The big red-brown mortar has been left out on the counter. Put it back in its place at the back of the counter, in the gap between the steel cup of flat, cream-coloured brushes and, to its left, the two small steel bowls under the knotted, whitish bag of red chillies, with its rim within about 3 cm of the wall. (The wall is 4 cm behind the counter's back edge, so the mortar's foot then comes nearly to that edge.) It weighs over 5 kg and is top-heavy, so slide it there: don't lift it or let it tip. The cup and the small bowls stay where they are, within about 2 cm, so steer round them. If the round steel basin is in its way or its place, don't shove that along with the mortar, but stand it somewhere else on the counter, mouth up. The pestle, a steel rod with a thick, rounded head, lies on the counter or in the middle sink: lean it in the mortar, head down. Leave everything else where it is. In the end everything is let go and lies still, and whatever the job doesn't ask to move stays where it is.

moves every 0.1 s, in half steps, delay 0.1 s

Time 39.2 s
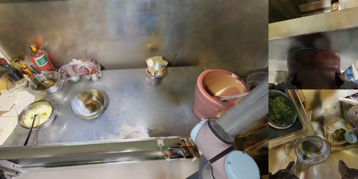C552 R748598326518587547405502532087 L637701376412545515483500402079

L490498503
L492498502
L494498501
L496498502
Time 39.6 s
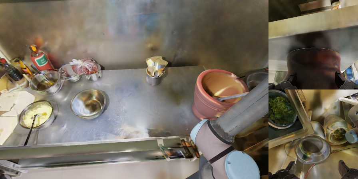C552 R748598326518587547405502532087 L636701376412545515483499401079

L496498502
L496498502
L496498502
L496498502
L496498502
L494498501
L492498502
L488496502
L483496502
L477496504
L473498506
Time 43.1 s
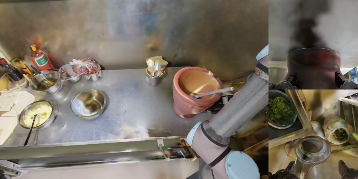C552 R748598326518587547405502532087 L604701382412545517481500402079

L452498508
L450498509500502500500
L448498508
L448498508
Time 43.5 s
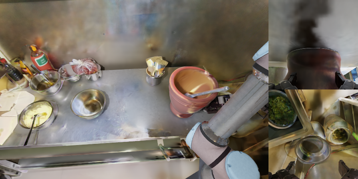C552 R748598326518587547405502532087 L598701383412545518480500402079

L448498508
L452498508500502500500
L452498508
L452498508
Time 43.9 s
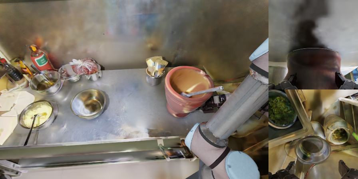C552 R748598326518587547405502532087 L593701383413545518479500402079

L450498509500504500500
L449498507
L448496508
L448496508
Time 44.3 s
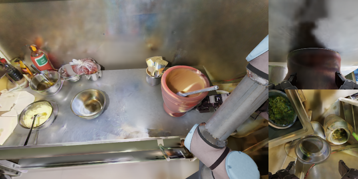C552 R748598326518587547405502532087 L587701385413545520478500402079

L452496508
L452498508500502500500
L451498506
L451498506500504500500
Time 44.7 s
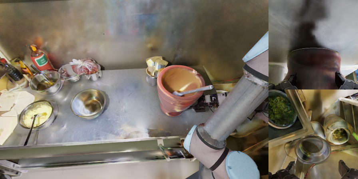C552 R748598326518587547405502532087 L582701385413545520477500403079

L449498507
L449498507500504500500
L449498507
L452498508500504500500
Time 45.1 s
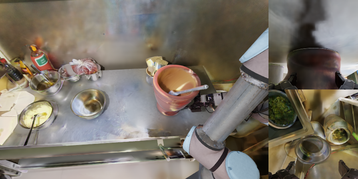C552 R748598326518587547405502532087 L575701386414545522476500403079

L451498506
L451498506501506502500
L449496507
L449496507501506502500
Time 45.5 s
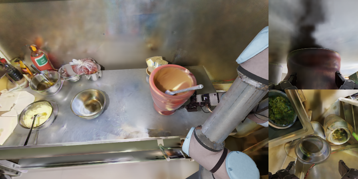C552 R748598326518587547405502532087 L571701387414545523474500403079

L449496507
L449498507500506500500
L452498508
L451498506500506500500
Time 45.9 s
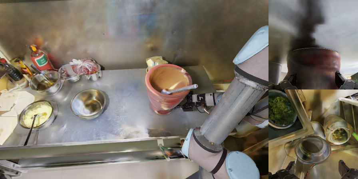C552 R748598326518587547405502532087 L564701388414545525472500404079

L451498506500506500500
L449498507500508500500
L449498507501508502500
L449498507501508502500
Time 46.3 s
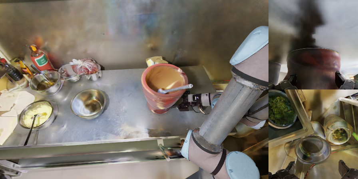C552 R748598326518587547405502532087 L559701389415546527469500405079

L447498507501508502500
L451498506498508501500
L451498506500508500500
L451498506500510500500
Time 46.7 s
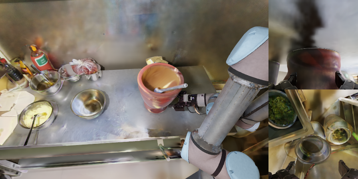C552 R748598326518587547405502532087 L553701389416545530466500406079

L451498506500510500500
L447498507501512502500
L435498511500514500500
L428496510501514502500
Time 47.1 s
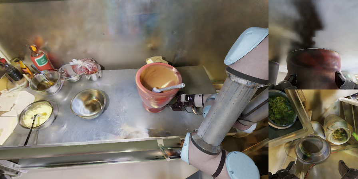C552 R748598326518587547405502532087 L549702390417546533463500407079

L438494507501512502500
L444494506501512502500
L447494507501514502500
L449496507501514502500
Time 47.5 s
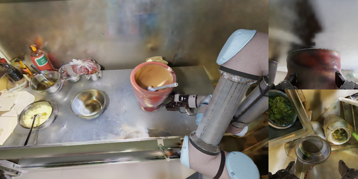C552 R748598326518587547405502532087 L542702391419546537458500409079

L448496508501514502500
L448496508501514502500
L448496508500514500500
L453496510500514500500
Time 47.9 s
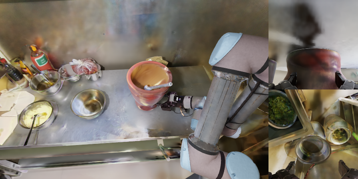C552 R748598326518587547405502532087 L537701392421545542453499412079

L454496512502514499500
L454498512503516501500
L453498514503516501500
L451498515501516502500
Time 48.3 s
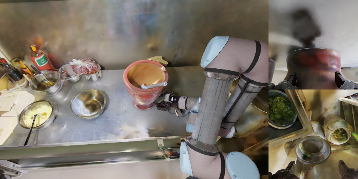C552 R748598326518587547405502532087 L531701393424546546448499415079

L451498515501516502500
L451496515501516502500
L456496515500516500500
L455496518502516499500
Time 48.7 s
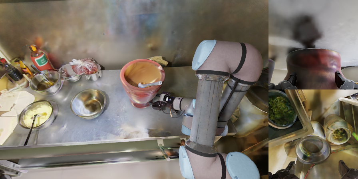C552 R748598326518587547405502532087 L526702395427545551442499419079

L456496520502516499500
L455496522503516501500
L455496522503516501500
L454496525501516502500
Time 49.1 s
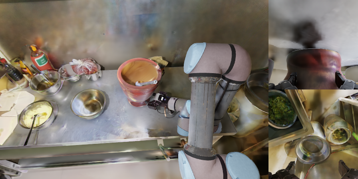C552 R748598326518587547405502532087 L520701397432546557436500423079

L454498525501516502500
L458498523501516502500
L459496525502516499500
L461496528502514499500
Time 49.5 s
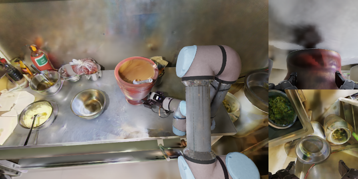C552 R748598326518587547405502532087 L515702400435545561431499428079

L460496531502514499500
L461496533503514501500
L459494534503514501500
L460494536503516501500
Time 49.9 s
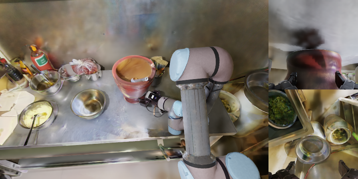C552 R748598326518587547405502532087 L510702403439546565427500432079

L463494532501514502500
L465496533501514502500
L466496534500512500500
L466496537500512500500
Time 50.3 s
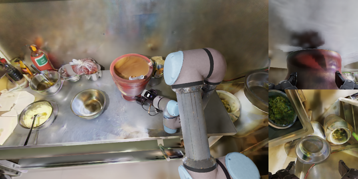C552 R748598326518587547405502532087 L506702406443545569423500436079

L467496539500512500500
L466494542503512501500
L466492542503512501500
L469492540503512501500
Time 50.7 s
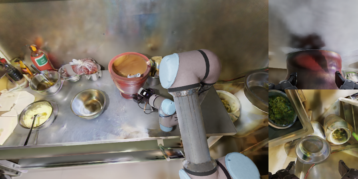C552 R748598326518587547405502532087 L502702411447546571420499440079

L471494539503510501500
L472496540500510500500
L470496541500510500500
L471496543500510500500
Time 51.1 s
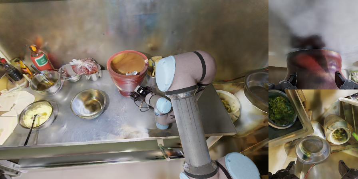C552 R748598326518587547405502532087 L498702415450546574417500444079

L471494543503510501500
L470494546503510501500
L473494542503510501500
L473494542501510502500
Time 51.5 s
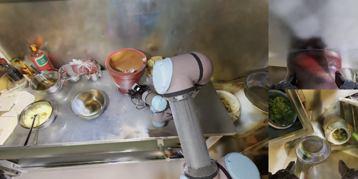C552 R748598326518587547405502532087 L495702420453546576415500447079

L474494544501510502500
L474496544501510502500
L475496546500510500500
L475496546502508499500
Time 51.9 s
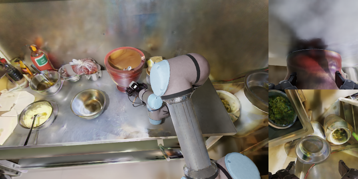C552 R748598326518587547405502532087 L492702425456546577413500451079

L476494543502508499500
L477494542503508501500
L482494533503506501500
L482494530501506502500
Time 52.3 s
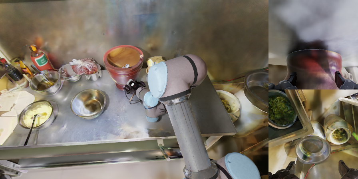C552 R748598326518587547405502532087 L489702429459546579411500454079

L484494529
L486494528501506502500
L486494528
L487494526
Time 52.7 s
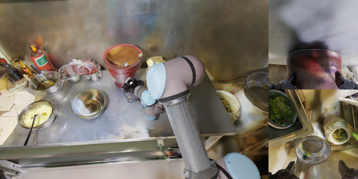C552 R748598326518587547405502532087 L488702433460546580410500456079

L488494525
L489494522502504499500
L489494522
L490494519
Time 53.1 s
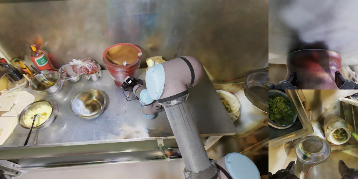C552 R748598326518587547405502532087 L486702435462546580410500457079

L491494516
L491494516501504502500
L492494514
L492494514
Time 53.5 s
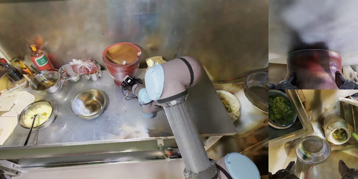C552 R748598326518587547405502532087 L486702437463546581409500458079

L493494513
L495494512
L495494512
L495494512
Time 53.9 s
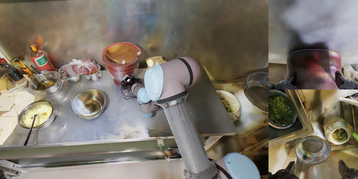C552 R748598326518587547405502532087 L485702438463546581409500459079

L495494512
L494494510502502499500
L494494510
L494496510
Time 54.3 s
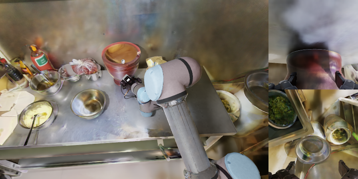C552 R748598326518587547405502532087 L484702439463546581409500459079

L494496510
L494496510
L496494509501502502500
L497494506
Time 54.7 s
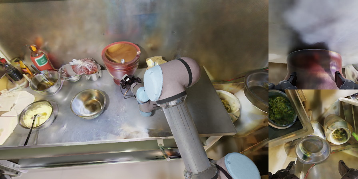C552 R748598326518587547405502532087 L484702440464546581409500460079

L498494505
L497494504
L497494504
L500500500
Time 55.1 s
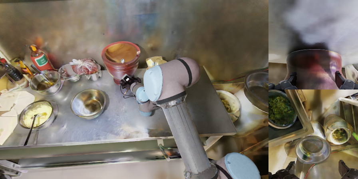C552 R748598326518587547405502532087 L484702440464546582408500460079

hold
L501500497
hold
hold
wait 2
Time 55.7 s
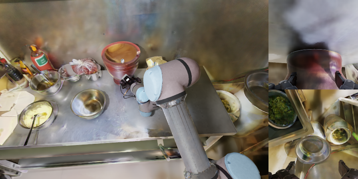C552 R748598326518587547405502532087 L484702440464545582408500460079

hold
L509484479
L529448429
L553414380
L558402365
L549422391
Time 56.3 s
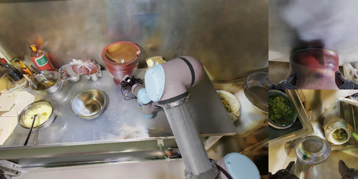C552 R748598326518587547405502532087 L487698433464545582408500460079

L533448427
L519470460
L510484481
L504490491
